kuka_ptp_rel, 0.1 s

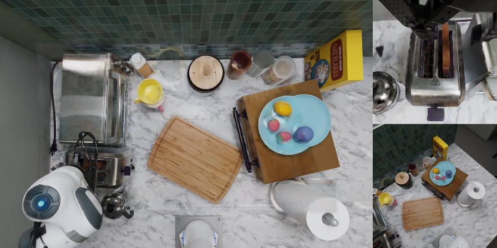R joints 8 -7 36 -124 19 128 131, 378 430 287, 3 27 -96, 100 -9 0, 56. Camera 507 31 1070, 4 2 -100, -1 -100 -2

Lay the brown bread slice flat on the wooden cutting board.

PTP_REL {A1 0.01, A2 1.12, A3 0.64, A4 -0.02, A5 -0.95, A6 0.88, A7 0.55}
GRIP(56.1)
